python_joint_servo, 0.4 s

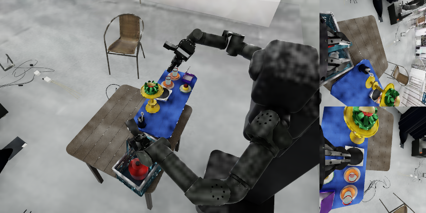R joints -68 -46 55 -78 -122 64 -55, 585 -244 366, 49 11 -87, 10 -99 -7, 8. L joints -46 62 -46 -94 65 48 -15, 575 299 305, 58 -45 -68, -55 -83 8, 39. Camera 228 750 1192, 26 -60 -75, -92 -39 0
right.servo_j([-1.195, -0.802, 0.958, -1.369, -2.134, 1.121, -0.951])
right.gripper.move(0.008)
left.servo_j([-0.798, 1.087, -0.799, -1.647, 1.137, 0.831, -0.254])
left.gripper.move(0.039)

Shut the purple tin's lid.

right.servo_j([-1.119, -0.934, 0.932, -1.433, -2.071, 1.105, -0.861])
left.servo_j([-0.689, 0.904, -0.631, -1.716, 1.405, 0.944, 0.267])
left.gripper.move(0.038)
